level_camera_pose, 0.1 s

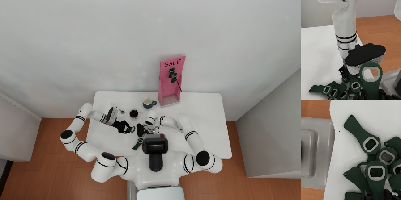R 1 1350 370, 4 100 -7, -19 8 98, 29. L -165 1178 372, 73 66 -16, -22 0 -98, 29. Camera 1411, -1 89 46, 100 1 0
R500838342504600493481508598029 L459794343573566484478500402029

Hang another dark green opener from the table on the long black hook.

R500827344498600496480504598000 L459794343573566484478500402000
